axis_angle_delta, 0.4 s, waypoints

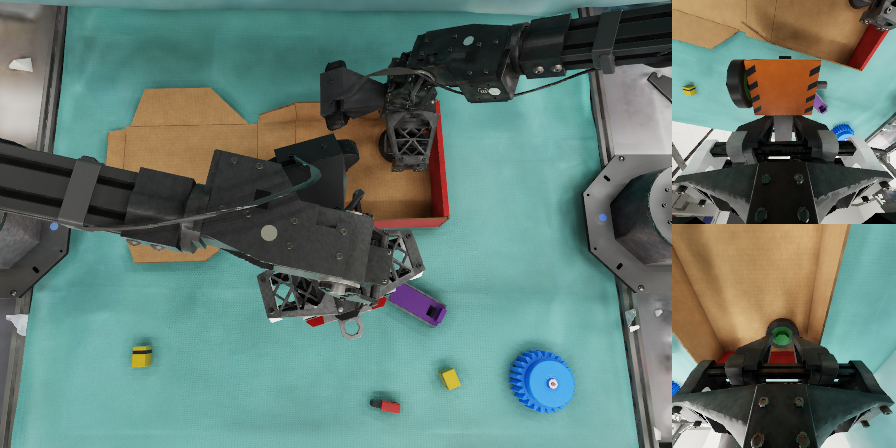R 132 -103 32, -1 0 -100, 100 1 -1, 31. L -98 -6 164, -2 0 -100, 28 -96 -1, 28. Camera -140 10 680, 21 -2 -98, -1 -100 2

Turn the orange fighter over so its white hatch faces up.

right position: 0.0 0.2 1.8; rotation: 0.49 0.02 0.87 0.8; gripper: 3.1
left position: 0.0 0.0 0.0; rotation: -0.74 -0.24 -0.63 0.1; gripper: 0.0
